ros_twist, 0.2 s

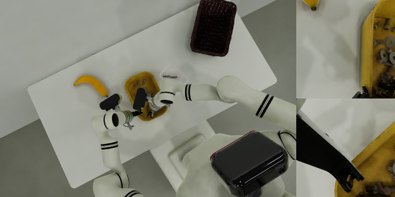R 303 101 17, -3 27 -96, 68 -70 -22, 0. L 318 158 49, -7 -29 -95, -8 -95 29, 9. Camera 273 122 1007, 9 -5 -99, -53 -85 0

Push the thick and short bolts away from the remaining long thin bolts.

right_twist: {linear: {x: 0.008, y: -0.012, z: 0.003}, angular: {x: 0.00, y: 0.00, z: 0.00}}
right_gripper: {position: 0.000}
left_twist: {linear: {x: 0.000, y: 0.000, z: 0.000}, angular: {x: 0.00, y: 0.00, z: 0.00}}
left_gripper: {position: 0.005}
